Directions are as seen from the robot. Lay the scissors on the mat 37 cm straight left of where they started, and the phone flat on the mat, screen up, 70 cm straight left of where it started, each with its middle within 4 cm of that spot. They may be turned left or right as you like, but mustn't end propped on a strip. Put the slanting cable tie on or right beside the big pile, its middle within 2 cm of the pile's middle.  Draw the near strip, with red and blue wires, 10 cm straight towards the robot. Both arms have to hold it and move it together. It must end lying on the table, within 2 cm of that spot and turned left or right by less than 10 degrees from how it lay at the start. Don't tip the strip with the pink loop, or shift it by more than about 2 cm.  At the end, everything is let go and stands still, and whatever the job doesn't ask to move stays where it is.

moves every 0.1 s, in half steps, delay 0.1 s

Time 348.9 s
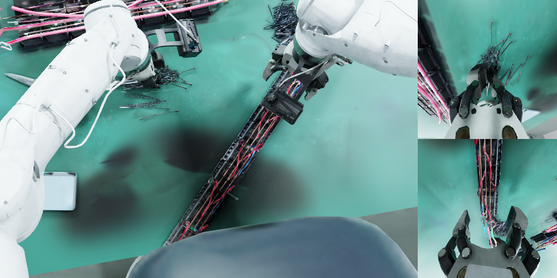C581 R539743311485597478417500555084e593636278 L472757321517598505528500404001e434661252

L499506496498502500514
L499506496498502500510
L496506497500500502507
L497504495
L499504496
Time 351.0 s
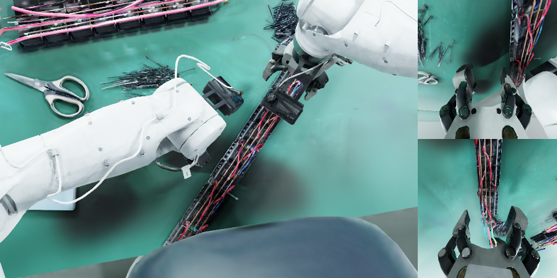C581 R538743311485597478417500555084e593636278 L494743273497600494574499432062e425660249

L551498401490476509512e538492518
L534496430497482508512
L527496446497486506507
L515496472497494504500
L508498487e509490506
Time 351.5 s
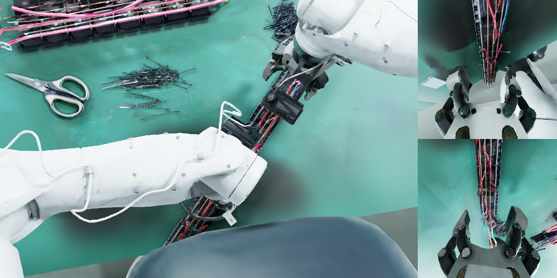C581 R538743311485597478417500555084e593636278 L502743256492599488583500445080e431660251

Le503488505
L499498504
hold
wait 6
R495518495 L496518497
R491534492 L493536493
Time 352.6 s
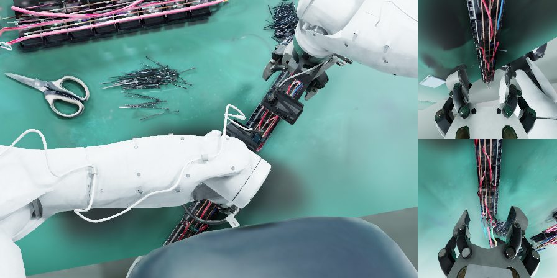C581 R538745311485597479417499555084e591637279 L502745256492599489583500445080e433660252

R493546491e468512509 L491546490
R497542493e464506510 L493542493e504506499
R507534497 L497536495e506500503
R504526501 L496526499
R502524498 L498522502
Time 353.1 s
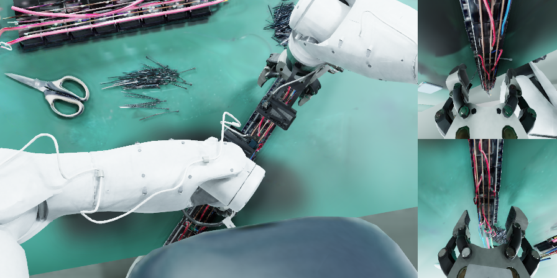C581 R537753310485597479417499555084e586638280 L501753255492599489583500445080e434662251

R503522496e475500506 L500520498
R502520498e473496506 L501518496
R506512501 L499514496
R504512503 L498516498e504498503
R502514498 L500516498e504498503
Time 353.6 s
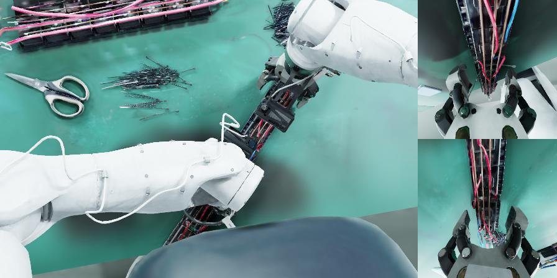C581 R537757310485597479417499555084e582639281 L501757255492599488583500445080e434664251

R501514496e481500503 L498510502
R502508498498498498460e483496503 L500504502500500500460
R504502501500498498460 L500504500500500498460
R504500503500500498460 L500502498500500498460
R502500500500500500460 L498502498500500500460
